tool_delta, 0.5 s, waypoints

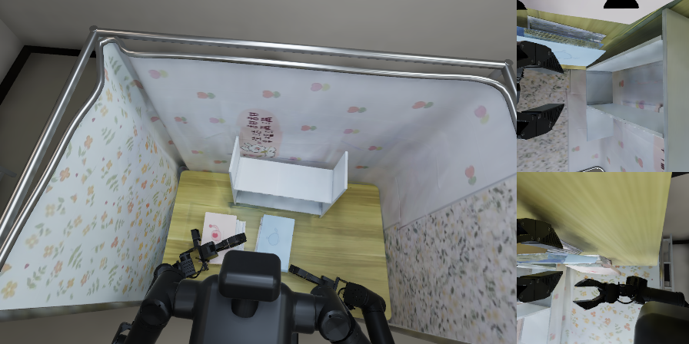R 171 1227 94, -89 14 44, -15 -99 2, 38. L -37 1141 209, 93 0 37, 0 -100 0, 50. Camera 1280, 2 91 41, 100 -2 0

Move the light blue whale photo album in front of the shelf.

R500500545500500500499 L500500500500500500499
